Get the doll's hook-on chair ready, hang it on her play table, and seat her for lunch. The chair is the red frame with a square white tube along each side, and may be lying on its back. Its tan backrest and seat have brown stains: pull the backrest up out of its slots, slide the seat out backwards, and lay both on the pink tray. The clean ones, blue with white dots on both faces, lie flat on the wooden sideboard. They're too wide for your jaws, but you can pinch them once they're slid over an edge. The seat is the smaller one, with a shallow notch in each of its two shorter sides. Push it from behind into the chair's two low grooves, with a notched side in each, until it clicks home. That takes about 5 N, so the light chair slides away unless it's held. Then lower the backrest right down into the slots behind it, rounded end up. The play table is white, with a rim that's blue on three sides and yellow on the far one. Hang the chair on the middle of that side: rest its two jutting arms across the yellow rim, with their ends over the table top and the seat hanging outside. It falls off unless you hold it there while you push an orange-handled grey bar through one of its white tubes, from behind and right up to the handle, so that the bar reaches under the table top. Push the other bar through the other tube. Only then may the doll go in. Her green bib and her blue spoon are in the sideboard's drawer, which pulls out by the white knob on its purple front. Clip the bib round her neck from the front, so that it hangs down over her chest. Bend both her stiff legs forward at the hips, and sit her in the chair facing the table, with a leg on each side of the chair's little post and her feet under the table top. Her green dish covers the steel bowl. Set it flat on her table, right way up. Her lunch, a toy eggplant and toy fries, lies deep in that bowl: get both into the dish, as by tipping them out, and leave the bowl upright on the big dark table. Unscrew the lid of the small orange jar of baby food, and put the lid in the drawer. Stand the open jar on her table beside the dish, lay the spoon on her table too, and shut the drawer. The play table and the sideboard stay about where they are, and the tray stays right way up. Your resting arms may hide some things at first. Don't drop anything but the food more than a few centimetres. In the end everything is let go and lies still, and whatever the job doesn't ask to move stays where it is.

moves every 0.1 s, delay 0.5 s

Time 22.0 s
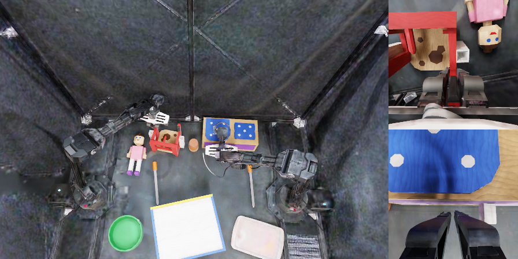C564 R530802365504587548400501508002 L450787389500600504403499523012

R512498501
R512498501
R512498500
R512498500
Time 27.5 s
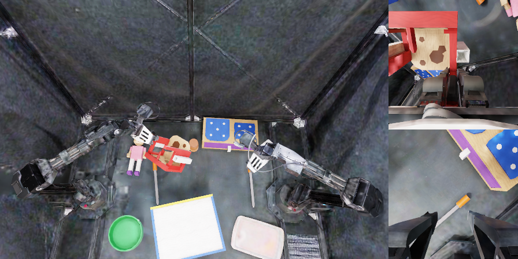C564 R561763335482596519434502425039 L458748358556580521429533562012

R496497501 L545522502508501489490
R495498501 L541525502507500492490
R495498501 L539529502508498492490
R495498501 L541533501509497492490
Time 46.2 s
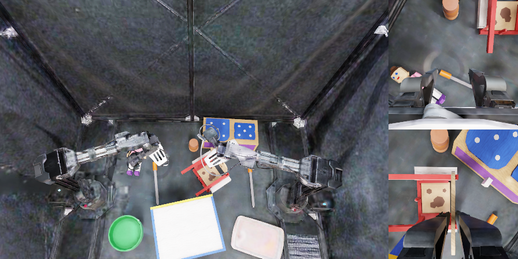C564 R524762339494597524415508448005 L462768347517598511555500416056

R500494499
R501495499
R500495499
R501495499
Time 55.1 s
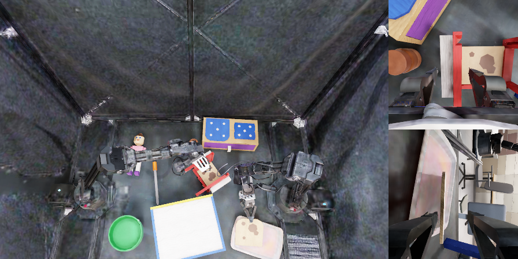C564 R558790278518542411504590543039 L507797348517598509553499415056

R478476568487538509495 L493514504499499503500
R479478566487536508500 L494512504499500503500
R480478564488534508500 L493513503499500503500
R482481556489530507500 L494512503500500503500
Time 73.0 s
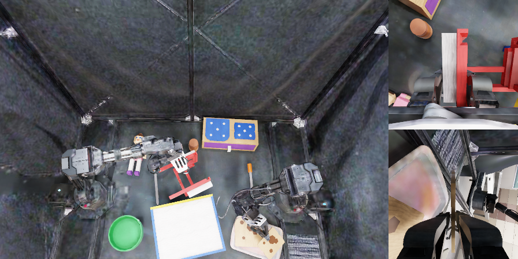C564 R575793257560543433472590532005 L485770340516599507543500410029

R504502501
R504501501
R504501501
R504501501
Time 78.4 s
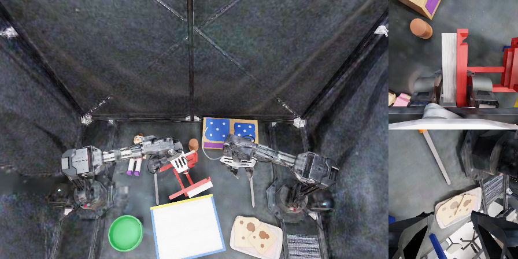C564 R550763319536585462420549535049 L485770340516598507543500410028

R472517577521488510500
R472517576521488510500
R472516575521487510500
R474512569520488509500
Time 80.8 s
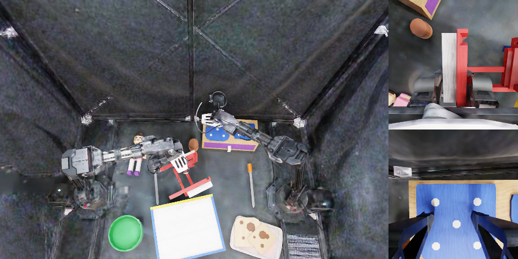C564 R526784391505595530400502510049 L485770340516598507543500410028

R499492506502499502500
R498491507503499502500
R498491507503499502500
R498491507503498501500
R498491507503499501500
R498491507503498502500
R498491507503498502500
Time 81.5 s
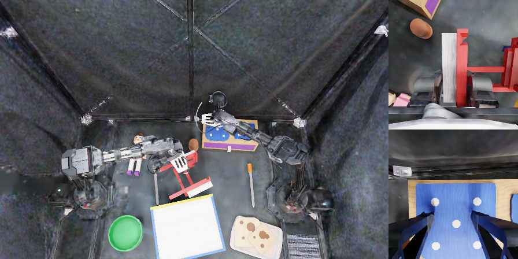C564 R526784391505595530401502510049 L485770340516598507543500410028

R497491507503498502500
R498491506503499502500
R498491506503499502500
R498491506503498501500
R498491506503498501500
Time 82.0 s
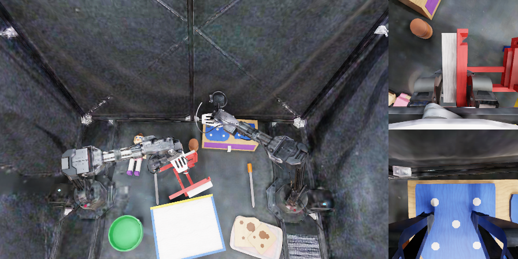C564 R526784391505595530401502510049 L485770340516598507543500410028

R498492507503499502500
R498496506503499502500
R498497506503499501500
R498497507503499501500
R498497506502499502500
R498497506502499502500
R498498506503498502500
R498498506503498501500
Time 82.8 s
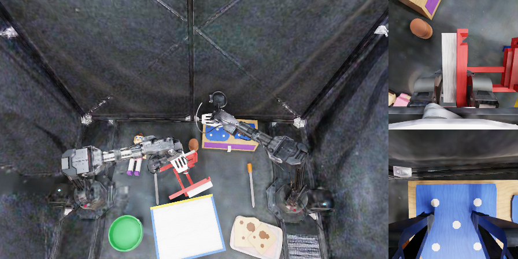C564 R526785391505595530401502510049 L485770340516598507543500410028

R498497506
R498496505
R499496505
R499496505
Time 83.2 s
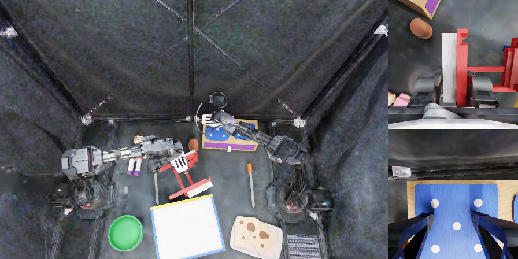C564 R526786391504595530401501510049 L485770340516598507543500410028

R498496505
R498495505
R498496505
R498495505
R498496505
R498496505
R498495505
R499496505
R500500500500500500500
R500500500
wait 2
R500499502
R500499502
R500499502
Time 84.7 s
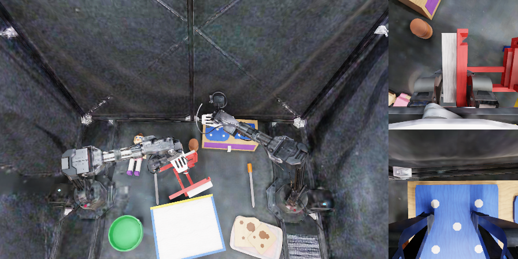C564 R526786391504595531401501510049 L485770340516598507543500410028

R499499501
R499499501
R499499501
R500499502
R500499502
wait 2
R498492506502498500500
R497486510503496500500
R498487519503497500500
R497488528503497501500
R498489531503499502500
R499491530503499503500
R497494521503499503500
R496497514503499502500
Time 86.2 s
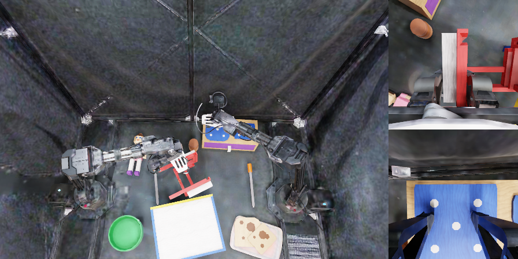C564 R526785391505595530400502509049 L485770340516598507543500410028

R496496510503498502500
R497496509503498502500
R497496508503499501500
R498496507503499501500
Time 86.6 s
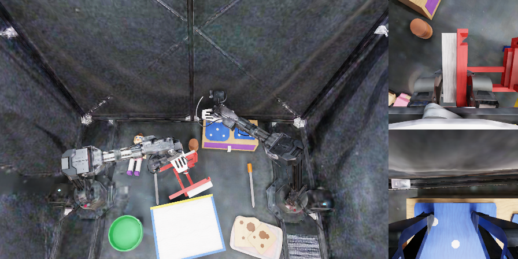C564 R527786398505595530400502509049 L485770340516598507543500410028

R498495507502498501500
R498495507502499501500
R499495507
R498495507
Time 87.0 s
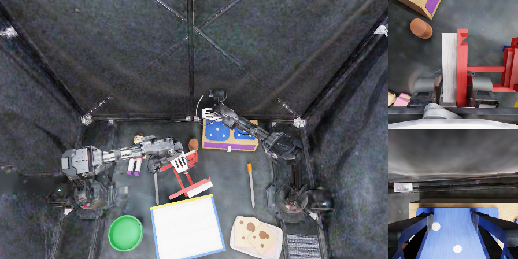C564 R526786400504595531400501509049 L485770340516598507543500410028

R498495509
R498495511503498501500
R498495511503499501500
R499495510
R499494509
R499493509
R499493509
R499493509
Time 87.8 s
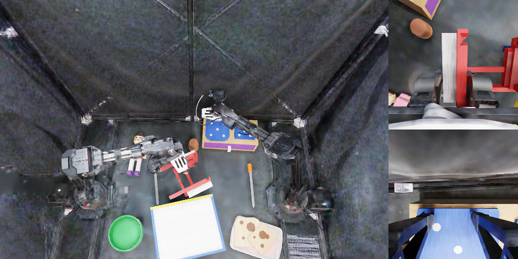C564 R526786400504595531400501509049 L485770340516598507543500410028

R499493509
R499493509502499501500
R499493509502499501500
R499493509502499502500
R499493509503499502500
R499493509503499501500
R500492509503499501500
R499492509503499501500
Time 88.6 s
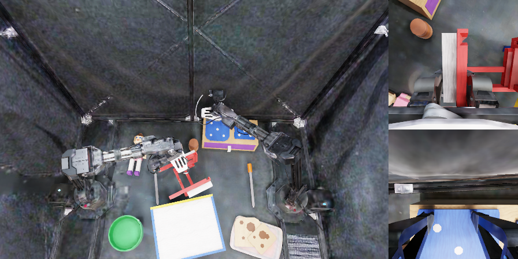C564 R526786400504595531400502509049 L485770340516598507543500410028

R499492508503499501500
R500493509503499501500
R500493508503499501500
R500493509503499501500
R500492508503499501500
R499493508503498501500
R499493509503499501500
R499493508503499501500
R499493508503499502500
R499493509503499501500
R500500500500500500500
R500500500
R499498501
R499498501
R500498502
R499498502
R499499502
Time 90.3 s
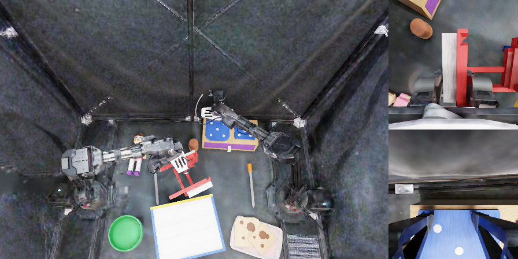C564 R526786400504595530400501509049 L485770340516598507543500410028

R499498502
R499498502
R499498502
R499498502
R499498502
R499488502
R499477502
R504472503
R508468505503498502500
R524471506505498503500
R539474508506498504500
R548480509506498504500
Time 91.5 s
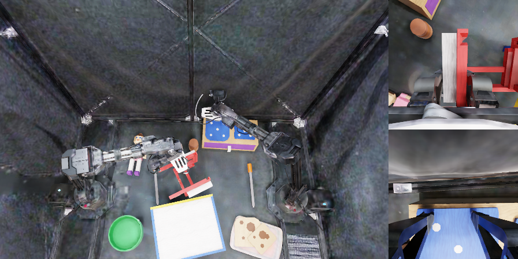C564 R526785399505596529401503510049 L485770340516598507543500410028

R550484508505499504500
R548485506505499503500
R547485506505498503500
R539488505505498503500
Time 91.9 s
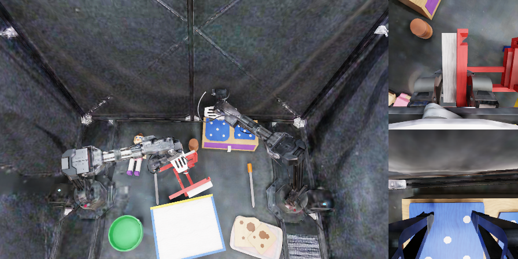C564 R532782398506596527400504509049 L485770340516598507543500410028

R532490506505499503500
R519496505504499502500
R509500506504498502500
R501501506504498502500
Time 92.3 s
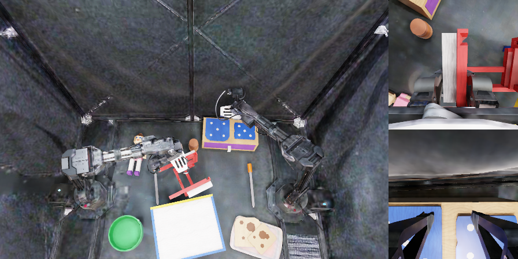C564 R550780398505596529400503509049 L485770340516598507543500410028

R499499506504498501500
R499496506504499501500
R499493506504499501500
R499493505503498501500
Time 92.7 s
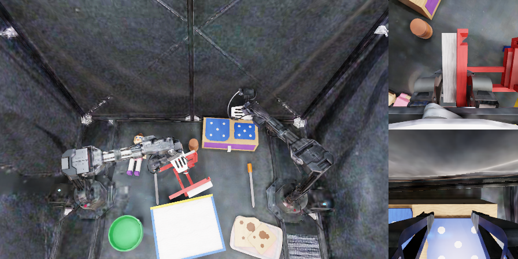C564 R560781398504595530400501509049 L485770340516598507543500410028

R498493505503498501500
R498492506503499501500
R498492506503499501500
R498492506503499501500
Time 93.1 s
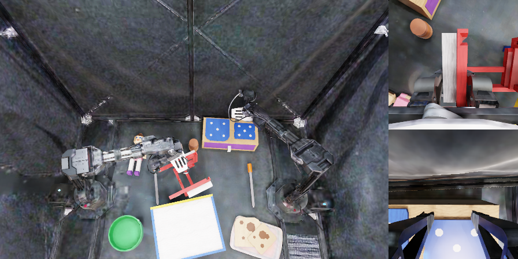C564 R561784398504595531400501508049 L485770340516598507543500410028

R498492506503498501500
R498492506503498501500
R498492506503499501500
R498492506503499501500
R498491506504498501500
R498492506503498501500
R498492506503498501500
R498492506503499501500
R498492506503499501500
R498492506503499501500
R497492507503498502500
R498492506503498501500
R498492506503499501500
R498491507504499501500
R498491507504498501500
R498492506503498501500
R498492506503499501500
R499492506503499501500
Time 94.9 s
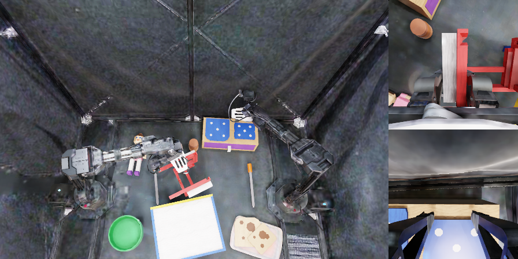C564 R561784398504595530400501508049 L485770340516598507543500410028

R498492507503498501500
R498493509503498501500
R498495510503499501500
R498496511504499501500
R498499511504499501500
R498501510504499502500
R499502508503499501500
R500501507
R500500507
R500500506
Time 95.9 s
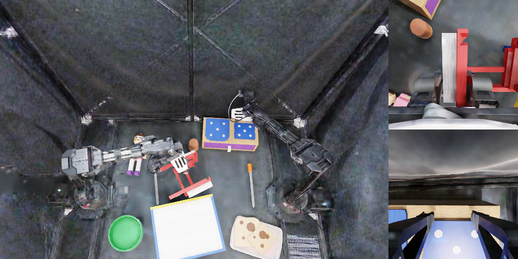C564 R561785398504595531400501508049 L485770340516598507543500410028

R500501507
R500501507
R500500506
R500499506
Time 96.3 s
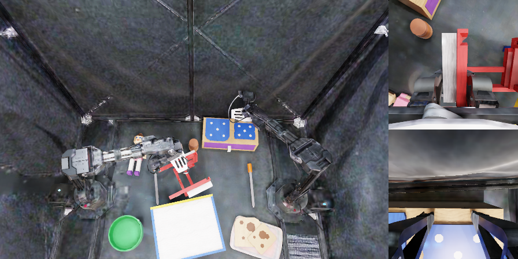C564 R561786399503595532400500508049 L485770340516598507543500410028

R501499505
R501499505
R501499505
R501499505
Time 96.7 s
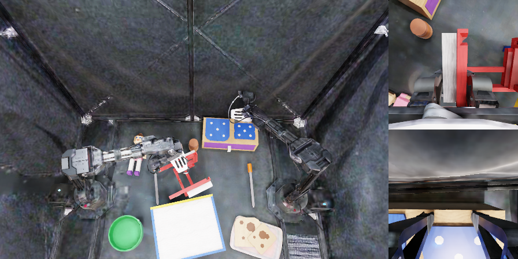C564 R560787399502595532400500508049 L485770340516598507543500410028

R501498505
R501498505
R501498505
R500496505
R501497505
R501497505
R500496506
R500496505
R500500500500500500500
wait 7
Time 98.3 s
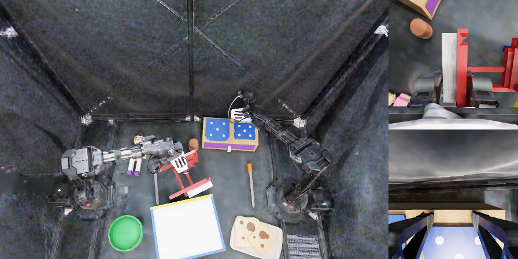C564 R560787399503595532400500509049 L485770340516598507543500410028

R500499498
R500499496501499501500
R500497492
R499499489
R497499486
R496497486
R496499484500497500500
R496498485501497500500
R496497484
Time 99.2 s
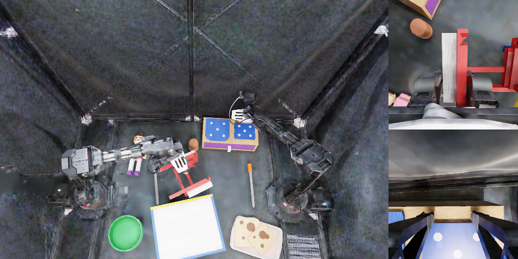C564 R561787398502595532401499510049 L485770340516598507543500410028

R495497485501497500500
R495498490
R495499492
R496500492
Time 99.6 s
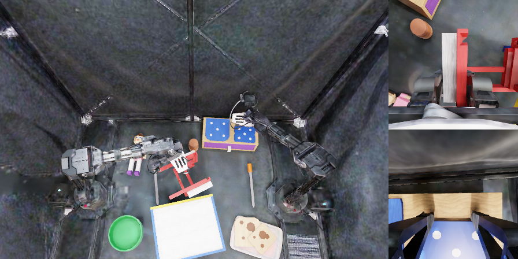C564 R561787392502595532401499511049 L485770340516598507543500410028

R495498491
R495498492
R495497493
R495497492
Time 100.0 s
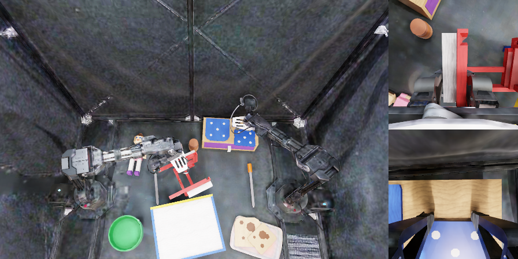C564 R561787388502595532401499510049 L485770340516598507543500410028

R495496494
R496498497
R496498500
R496497501
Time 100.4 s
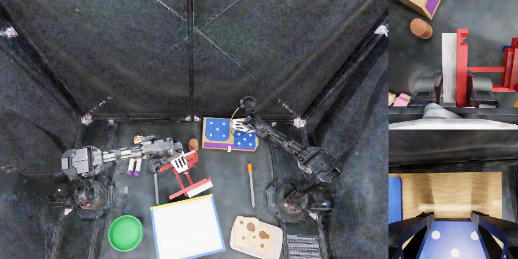C564 R561787386502595532401499510049 L485770340516598507543500410028

R496497501
R496497501
R496497501
R496497500
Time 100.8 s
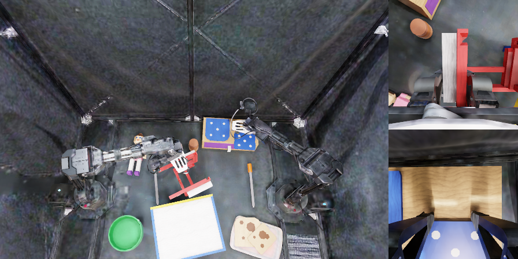C564 R560787383502595532401499510049 L485770340516598507543500410028

R497498501
R500500500500500500500
R500500500
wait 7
R500493506
R500486512
R500471511
R500461508
R500453484502500500500
R500448464503499499500
R503457453504493489500
